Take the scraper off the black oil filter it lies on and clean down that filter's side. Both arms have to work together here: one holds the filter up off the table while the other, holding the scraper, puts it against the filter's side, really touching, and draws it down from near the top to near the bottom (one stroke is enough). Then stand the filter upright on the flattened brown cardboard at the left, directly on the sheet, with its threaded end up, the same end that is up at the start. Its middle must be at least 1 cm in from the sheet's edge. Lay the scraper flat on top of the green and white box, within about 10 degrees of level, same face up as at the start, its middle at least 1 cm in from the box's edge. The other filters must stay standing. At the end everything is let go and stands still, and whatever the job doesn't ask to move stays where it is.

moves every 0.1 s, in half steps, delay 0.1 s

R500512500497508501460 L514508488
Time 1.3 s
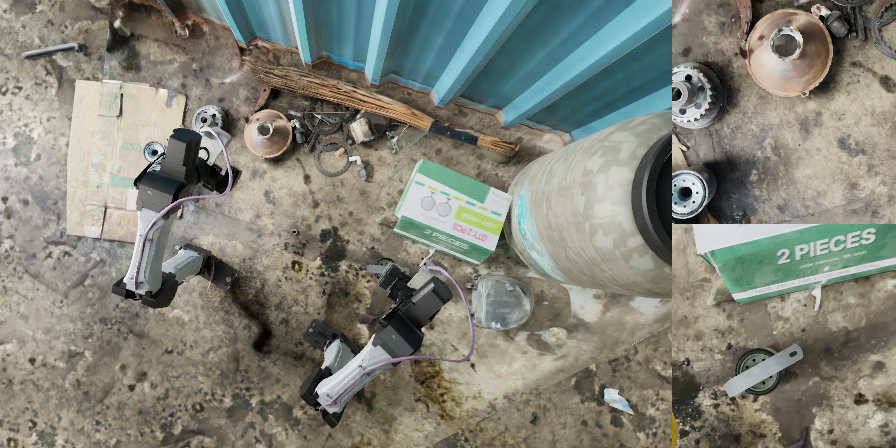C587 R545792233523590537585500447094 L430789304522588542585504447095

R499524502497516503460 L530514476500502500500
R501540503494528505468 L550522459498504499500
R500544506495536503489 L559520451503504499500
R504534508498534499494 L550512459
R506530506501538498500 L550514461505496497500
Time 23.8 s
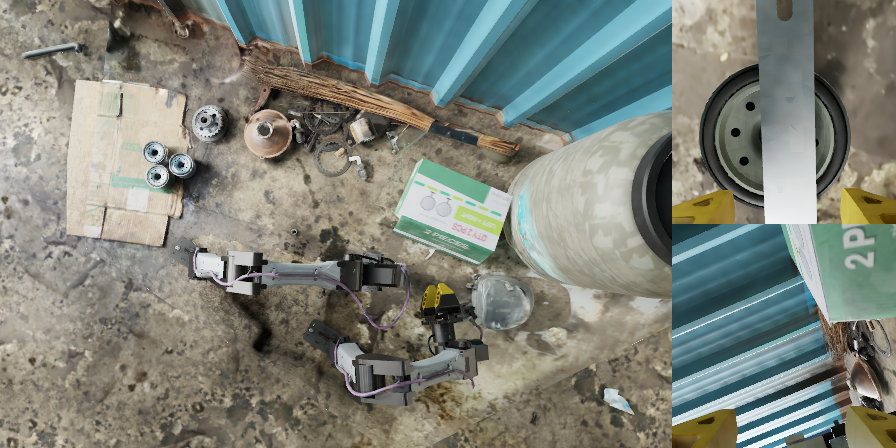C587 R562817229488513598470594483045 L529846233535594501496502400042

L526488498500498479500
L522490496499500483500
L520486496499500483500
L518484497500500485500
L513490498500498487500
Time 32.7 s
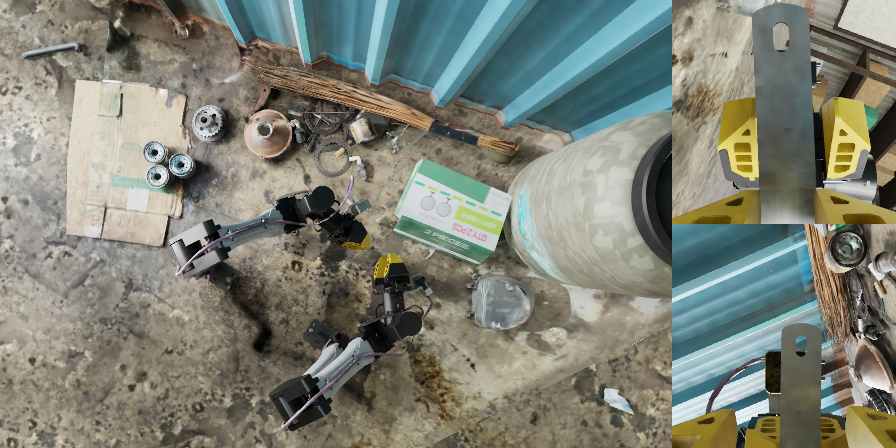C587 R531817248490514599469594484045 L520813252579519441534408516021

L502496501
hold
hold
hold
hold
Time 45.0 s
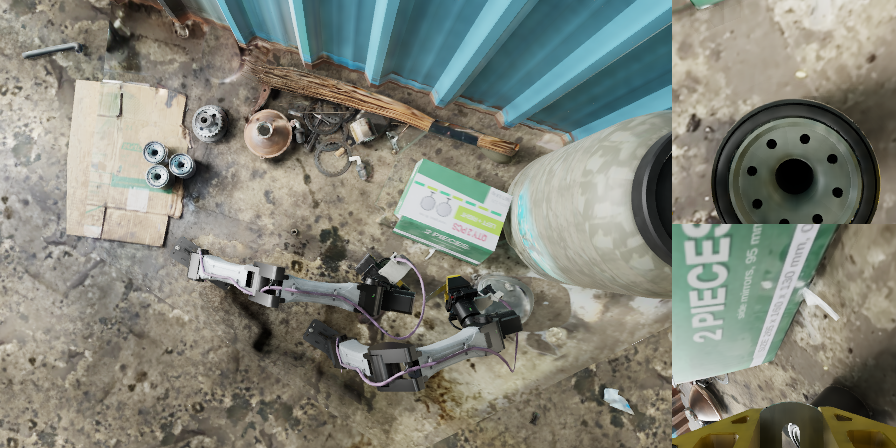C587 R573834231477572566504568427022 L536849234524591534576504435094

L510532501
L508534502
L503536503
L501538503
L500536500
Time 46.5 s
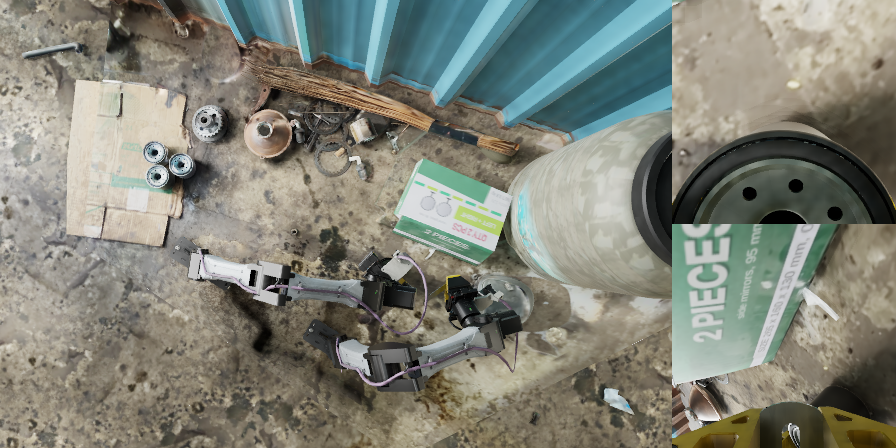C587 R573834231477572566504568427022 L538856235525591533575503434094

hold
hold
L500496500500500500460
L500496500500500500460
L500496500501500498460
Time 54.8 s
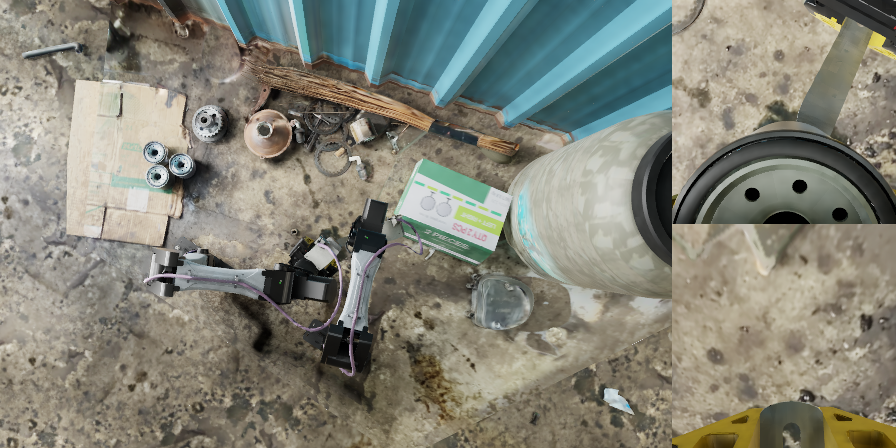C587 R518845261503599511533510406022 L491821248535582545575505434066

R499494502 L494506500
R505494506 L487510500500500508490
R506494506 L485510500499500510490
R506494506 L485510500500500508490
R506494506 L485510500500500508490
R505494506 L487510500500500508490
R505494506 L487508500500500508490
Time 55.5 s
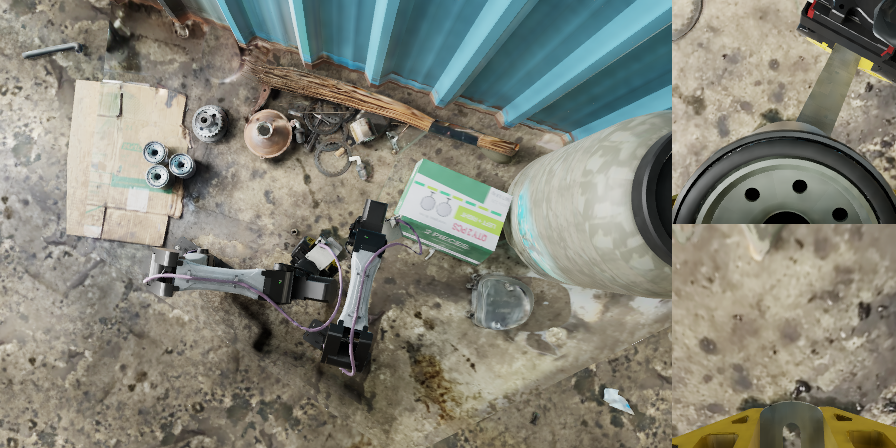C587 R517846260500599510533509406022 L492820249536581546575503434066

R505494506 L490508499500500506490
R503494505 L494506498
R503494505 L496506499
R503494505 L496506499
R501494504 L496506499
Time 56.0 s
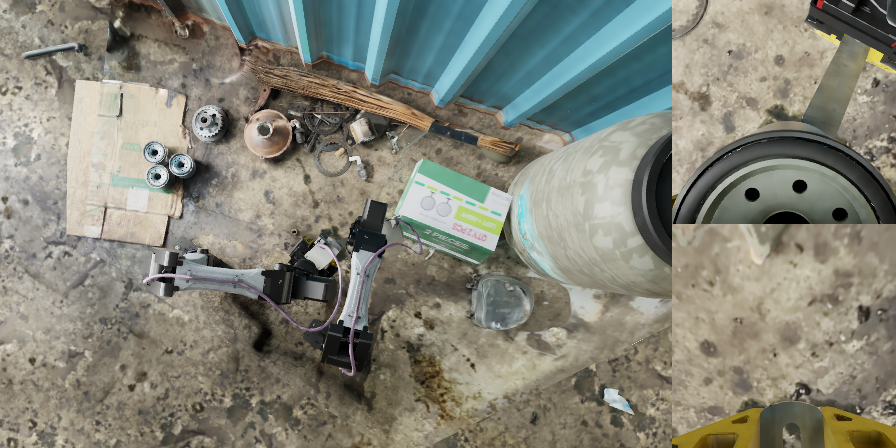C587 R518846261501599510533509406022 L491820249535582546575505434066

L501504498
L503504499
L507502498
R497504495 L511500497
R499504496 L511500497
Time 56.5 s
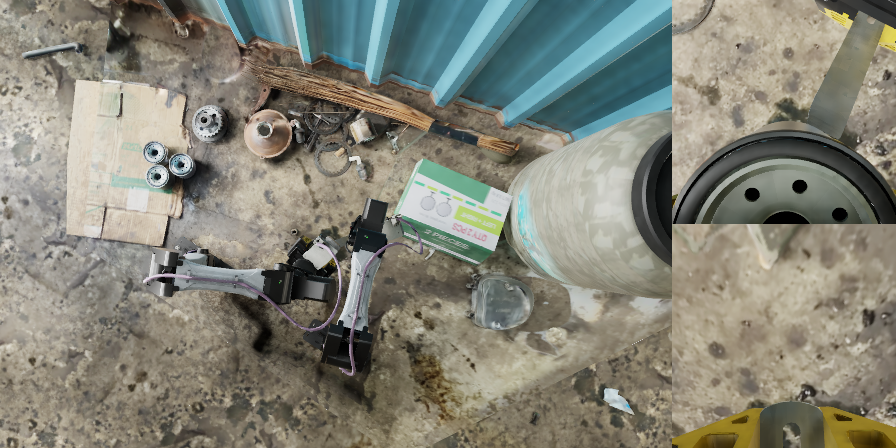C587 R518845262502599512533510406022 L490821249532583546575508434066

R499504496 L511500497
R499504496 L509500497
R499504496 L509500499
R507500498 L488498513498498499490
R515498500 L466496527497494503490
R522494503 L441496542496490507490
R526490504 L418492554495488509490
R532486510501500498490 L404484554496490511490
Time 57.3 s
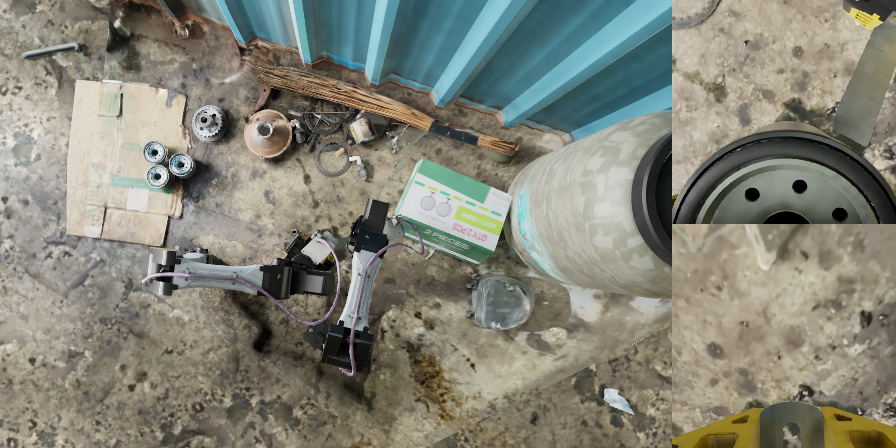C587 R519844261501599512534510406022 L487822253530584546578506438066

R525492508 L422484535497496510490
R525492506497500497490 L422490530496496511490
R529488503497502495490 L415496530495496515490
R538482505498504493490 L402498541495494517490
R535486502498504493490 L415496530495496515490
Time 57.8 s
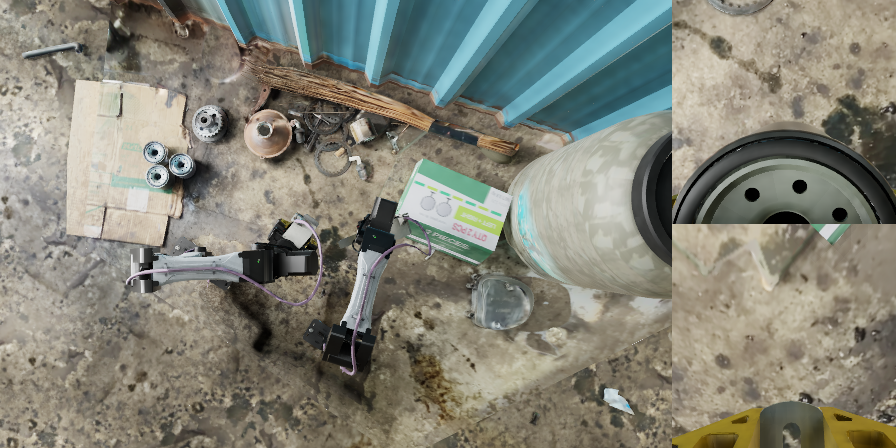C587 R523841262502599513534511406022 L475820262524586545583506444066

R535484500497504489490 L415496526496498513490
R537482497498504487490 L411500525493498515490
R543476496496504484490 L399502530493496517490
R539478497498504487490 L415500524493498515490
R542474500498504485490 L416500516494500513490
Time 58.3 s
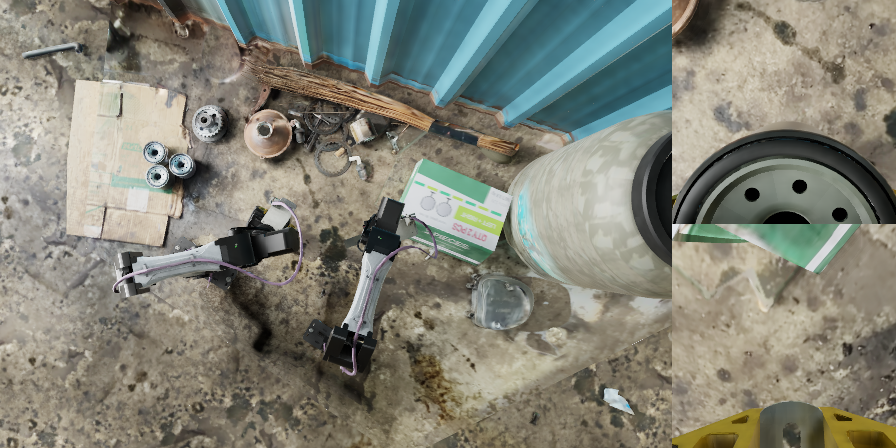C587 R528837262506599513532510406022 L461818271517588545587508451066

R544476501498504485490 L412504515492502512490
R549472503500506481490 L399506517490500512490
R545480503499506483490 L417504512493500510490
R546484506498506485490 L419504504491504510490
R550486509496506484490 L418508502488504511490
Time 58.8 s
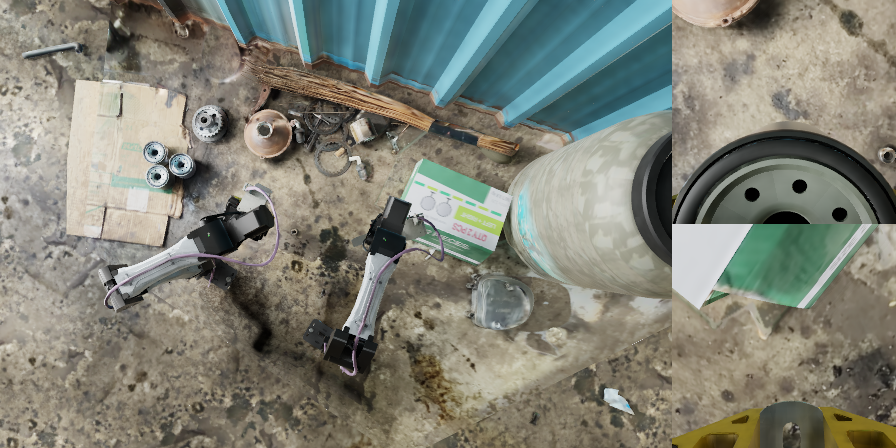C587 R533833263513598514531509405022 L447818277512589543590509456066

R557486513497506482490 L404510506487500509490
R547492510498506485490 L423508499489504509490
R545494510496506484490 L426508494489508507490
R548492513496506484490 L425510492487508507490
R557490520499506483490 L411510496488504505490
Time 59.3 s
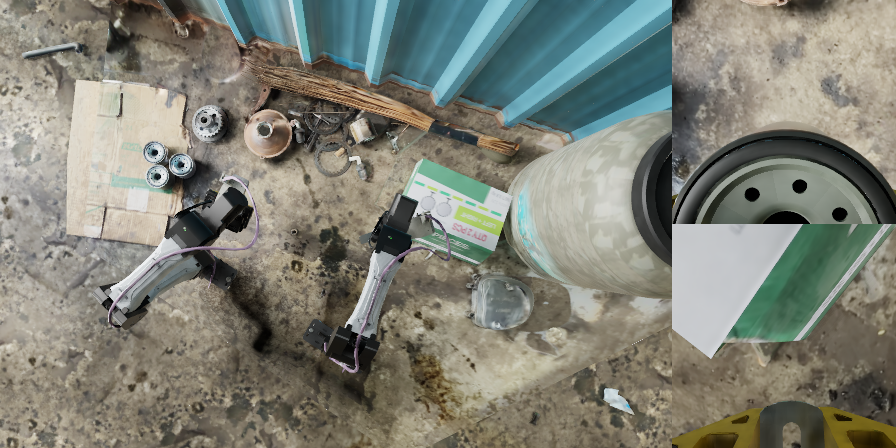C587 R539830265519597513529507405022 L432818282508591540592509462066

R550492515498506485490 L432508490491508503490
R550494513498506485490 L438510485489512501490
R551494518499506483490 L438512485487512500490
R558494522499506483490 L423512487488508498490
R551496518498506485490 L446510484490512499490
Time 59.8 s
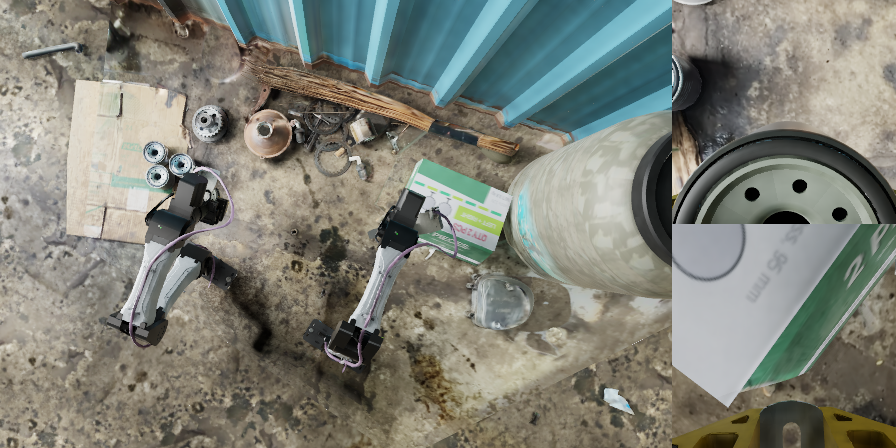C587 R546829267525596513528506404022 L415818285503593537595509470066

R552494520499506483490 L454510480493516496490
R552494520499506483490 L451510481494516494490
R559492525500506481490 L434510484492510491490
R552496520499506483490 L457508485494512494490
R552496520499508483490 L465508485495518490490
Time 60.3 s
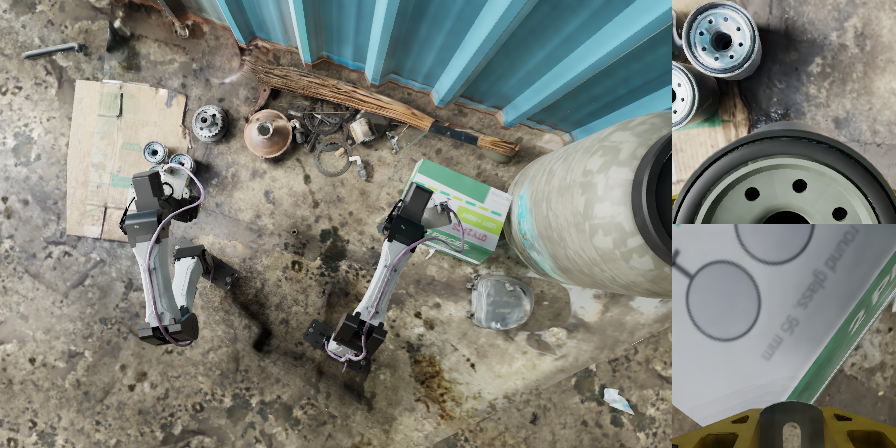C587 R552828271531594512526504404022 L398819285500594534597509478066

R554496523501508484490 L462504488499516489490
R559494525501508482490 L441500488500508487490
R553496518501506484490 L463496493503512490490
R555496519499506483490 L466492496505514491490
R556494523499506483490 L461490496509512490490
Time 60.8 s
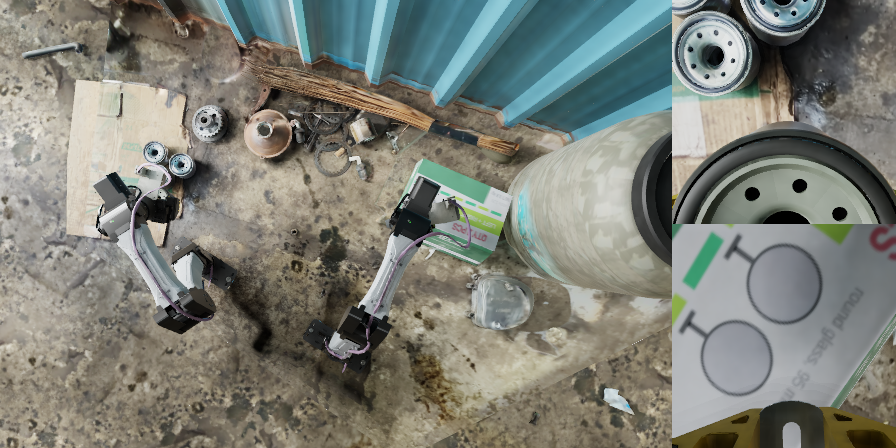C587 R558827273537592511524502403022 L384823283501596529598505480066

R561494527500508481490 L443490495510504488490
R551498518498508485490 L461492496509506490490
R552498516498508485490 L463492499511508491490
R555496517499508483490 L456492499515504492490
R561496521500508481490 L440492496515498492490
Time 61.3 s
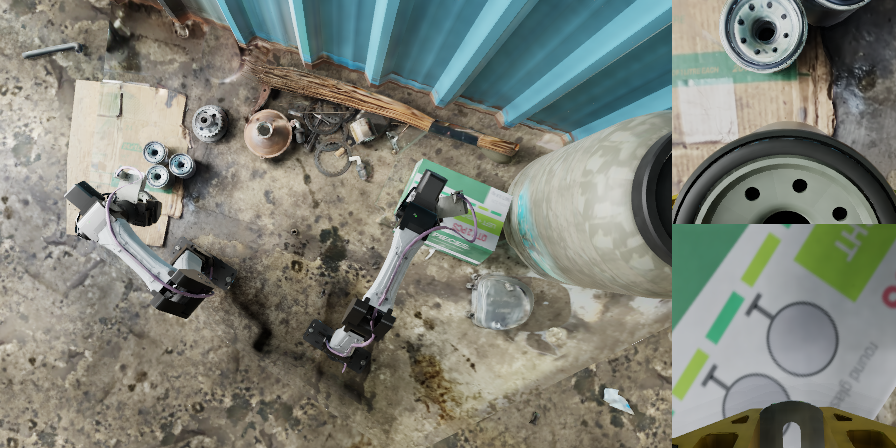C587 R565826278542590511522502403022 L371824280503596529599501484066

R550498515498508485490 L456492499514500494490
R548500515498508485490 L460492502516502495490
R548500515498508485490 L454496500520498496490
R552502516498508485490 L440500496520494496490
R546504512498506487490 L454498500518496497490
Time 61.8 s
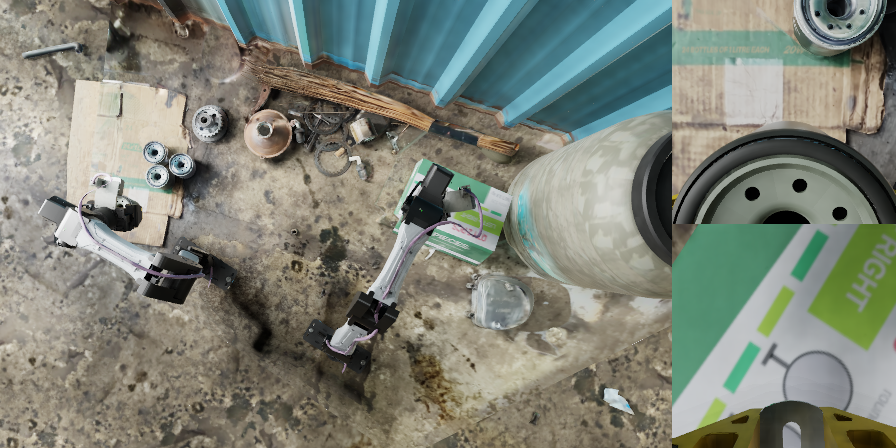C587 R570825281547588511520501402022 L357827277502595531600500492066

R543508509498506487490 L467514506520500498490
R541510509498506487490 L474532509520500498490
R542510513498506485490 L477550507520498498490
R541514515500506485490 L492572506514500494490
R540516514500506487490 L503576511514504494490
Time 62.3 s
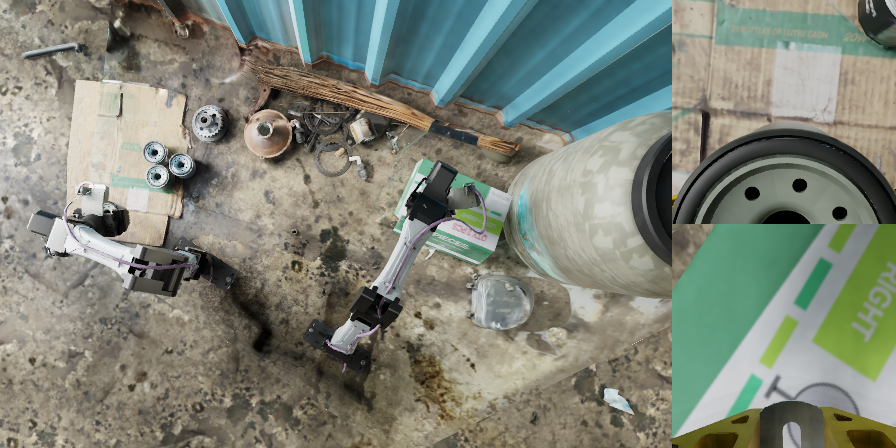C587 R574827282550586509519499402022 L347834274498594535600502499066

R536514511502506488490 L510570516514506496490
R533512508501506490490 L509544518516504496490
R531514508501506490490 L509534518515504498490
R530520505499506489490 L509528518513504498490
R528524504499506489490 L514532515513504493490
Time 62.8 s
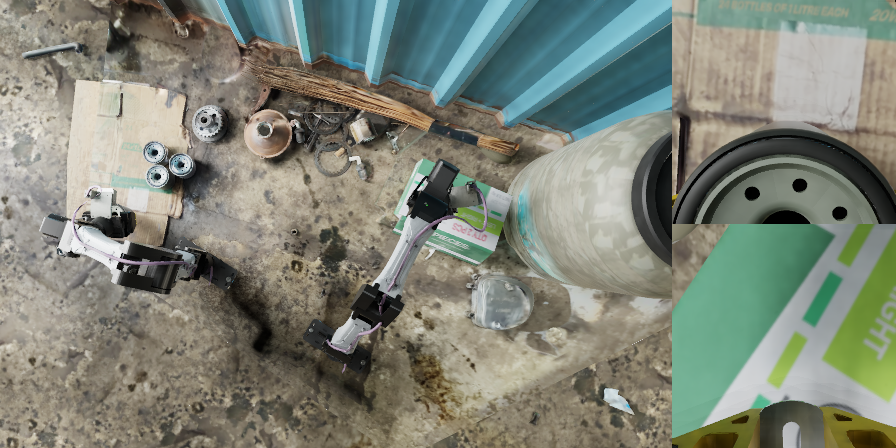C587 R576828284552585510519500402022 L346847274498593536600503499066

R527528502499506491490 L519528514511504491490
R525528501498506493490 L519522512513504491490
R524522503498506493490 L521516513513504493490
R525522501498506493490 L521516513511504491490
R523526501498506493490 L523516513511504491490
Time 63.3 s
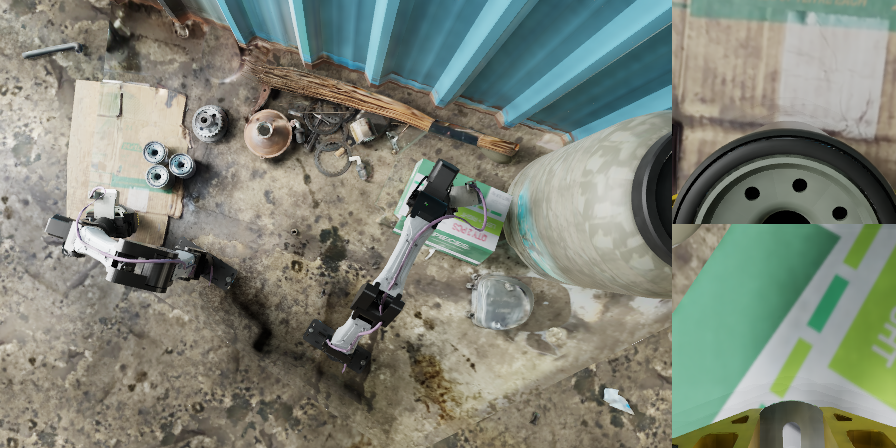C587 R577830284552585510518500402022 L345852275497593536600504499066

R523526501498506493490 L523516513511504491490
R521526498498506493490 L526516512511504491490
R523520499498506493490 L526510512512504489490
R521518498498506493490 L526506512510504488490
R523514499498506493490 L528506511510504488490
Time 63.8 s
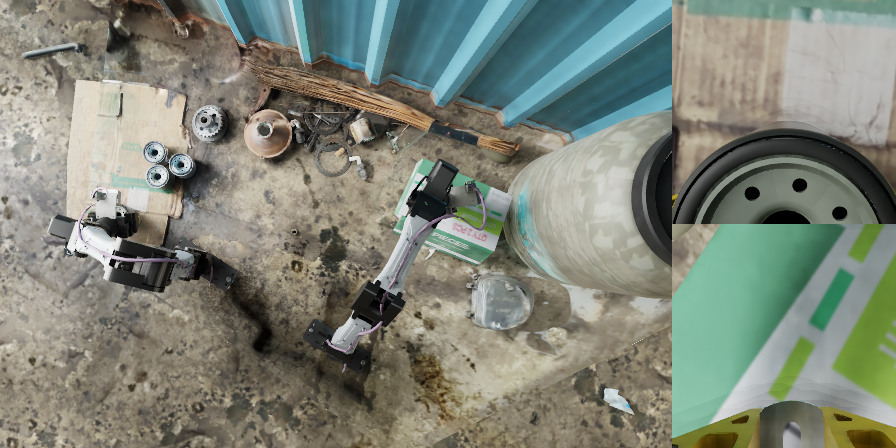C587 R577832284552585510518500402022 L345855275496593537600505499066

R521514498498506493490 L529506509508504488490
R521514498498506493490 L529506509508504488490
R519514500498504493490 L529506509508504488490
R513512500 L527506506508504488490
R506506500 L526506504505504489490
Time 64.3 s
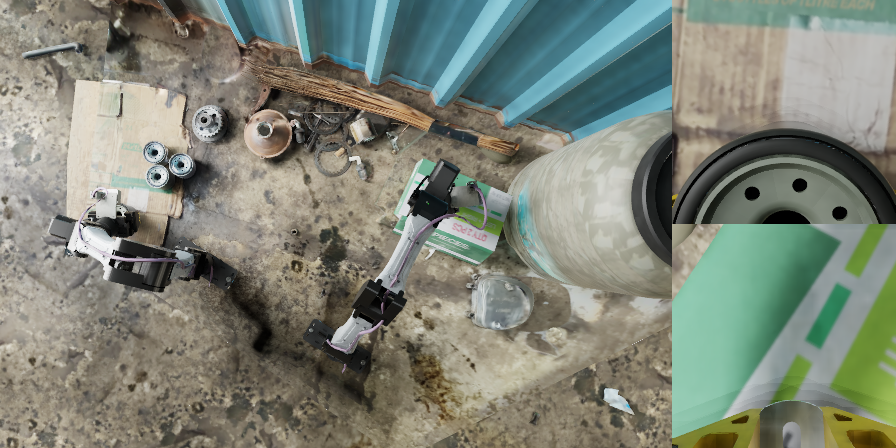C587 R579833284555583508517499401022 L345855276497592539600504498066

L521504500502502492490
L515504498500500494490
L513504498498500493490
L511504497
L511504497
L511504497
L511504497
L511504497
L510504495
L510504495
L509504497
L509504497
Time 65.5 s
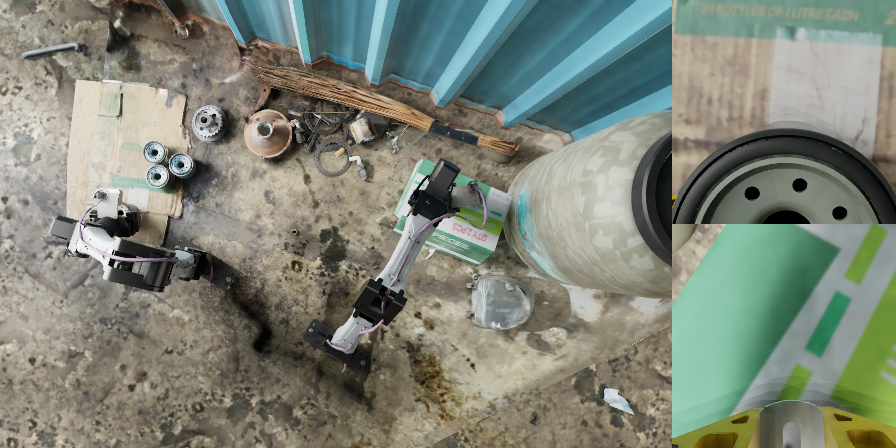C587 R580833284556582508516499401022 L347855277499591542600503497066

L508504496
L508504496
L506504495
L506504495
L506502495
L506502495
L506502495
L506502495
L506504495
L504502495
L504502495
L504504495
L503504497
R498502499499500502524 L503504497498500499522
R498502499499500502524 L504504495498498499522
R498502499499500502521 L504502495498498499520
L475488505502500513500
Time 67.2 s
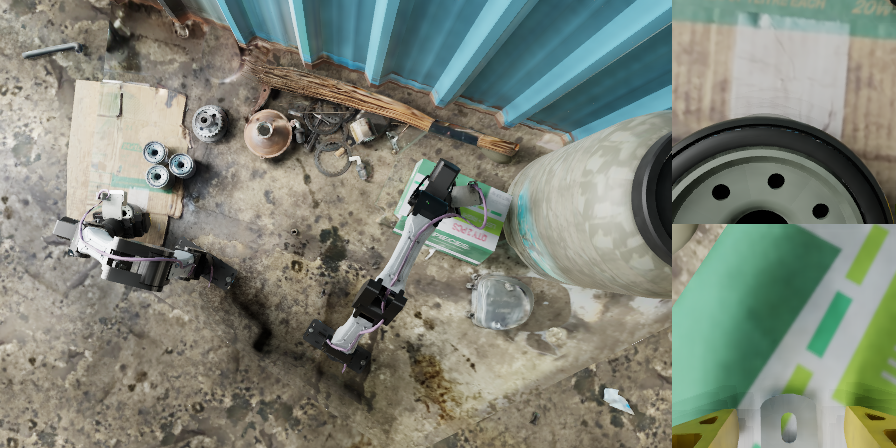C587 R580833284556582508516499401044 L352857275507591540600494497086

L459482510504500520500
L457482512504500522500
R487486496 L456460499504500520500
R476470495 L460438488504500520500
R459444491 L468406474504502516500
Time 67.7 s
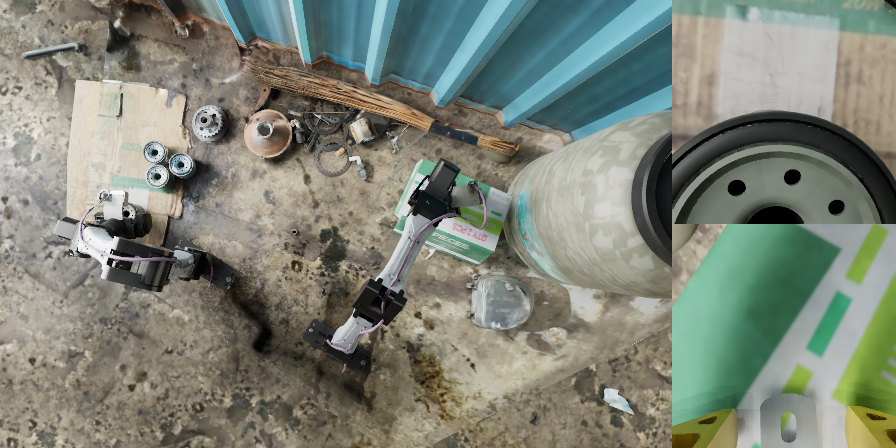C587 R580833284556583508516498401044 L351855275506592540600495498086

R447420490 L486392458501504509500
R445406496 L499400456501506504500
R449392503511500493500 L509412459500506500500
R468404503513502491500 L520448475499508496500
R485416500516504490500 L520474489499508496500
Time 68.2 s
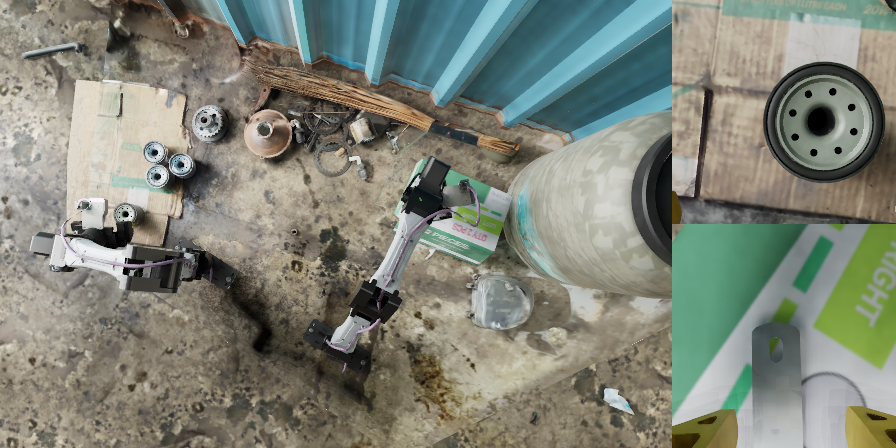C587 R572829282551586502517492402044 L345837268498591541600502500087

R498428499516504488500 L515490498501506496500
R501434503516504488500 L508492500
R503434505517502486500 L502492501
R503434505517502486500 L497492501503504505500
R503438505516502488500 L497492501503504505500
